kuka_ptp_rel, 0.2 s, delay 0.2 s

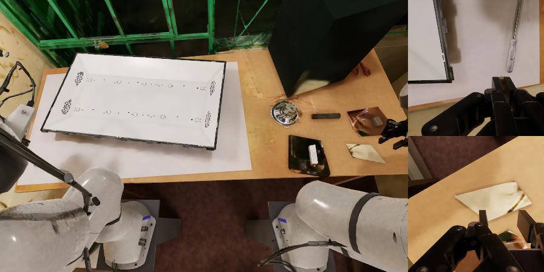R joints -31 -6 -17 -149 -7 137 -17, 264 -607 121, -11 5 -99, 45 89 -1, 44. L joints 63 -18 -11 -157 3 148 -31, 247 651 174, 3 17 -98, -99 16 0, 9. Camera 3 1 833, 37 4 -93, 2 -100 -4

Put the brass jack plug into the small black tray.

R: PTP_REL {A1 0.14, A2 0.09, A3 -0.16, A4 0.09, A5 0.03, A6 0.00, A7 -0.06}
R: GRIP(43.8)
L: PTP_REL {A1 -0.35, A2 0.30, A3 -0.33, A4 0.32, A5 -0.19, A6 -0.03, A7 0.09}
L: GRIP(0.4)
